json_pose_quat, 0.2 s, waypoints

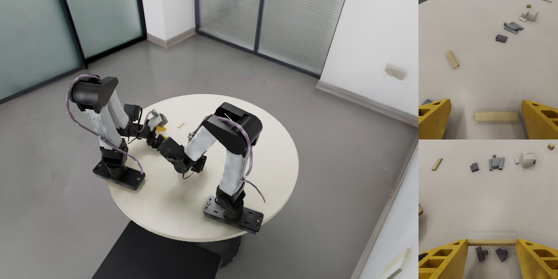R 169 -8 40, 76 14 -63, 7 -99 -14, 50. L 252 162 27, 63 -58 -52, -70 -72 -3, 75. Camera -507 -349 877, 66 27 -70, 38 -93 0
{"right": {"position": [0.169, -0.008, 0.040], "rotation": [0.079, -0.903, 0.000, -0.423], "gripper": 0.050}, "left": {"position": [0.252, 0.162, 0.027], "rotation": [0.171, 0.804, -0.335, 0.461], "gripper": 0.075}}

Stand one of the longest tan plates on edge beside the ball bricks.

{"right": {"position": [0.170, 0.004, 0.046], "rotation": [0.075, -0.875, 0.037, -0.477], "gripper": 0.045}, "left": {"position": [0.251, 0.161, 0.027], "rotation": [0.171, 0.804, -0.335, 0.460], "gripper": 0.076}}
